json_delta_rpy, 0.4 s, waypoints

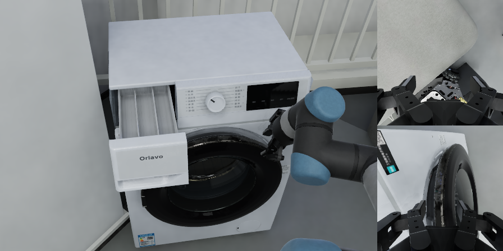R 432 -674 267, 43 -20 -88, -44 80 -40, 50. L 329 250 303, -3 1 -100, -65 -76 2, 85. Camera 172 8 1021, 44 -56 -70, -78 -62 1

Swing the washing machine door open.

{"right": {"position": {"x": 3.1, "y": 0.1, "z": -12.2}, "rotation": {"roll": 0.4, "pitch": 0.0, "yaw": -0.1}}, "left": {"position": {"x": -0.1, "y": 0.0, "z": -0.1}}}
